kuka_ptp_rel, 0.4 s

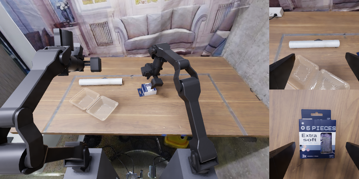R joints 17 138 130 -78 -13 -86, 451 -73 75, -1 23 -97, 98 22 5, 86. L joints 1 70 73 -44 0 0, 351 257 276, 76 2 -65, 2 -100 -1, 86. Camera -146 5 631, 69 3 -72, 1 -100 -2

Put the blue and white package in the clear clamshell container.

R: PTP_REL {A1 2.02, A2 -1.22, A3 -11.33, A4 10.94, A5 0.23, A6 2.55}
L: GRIP(86.0)
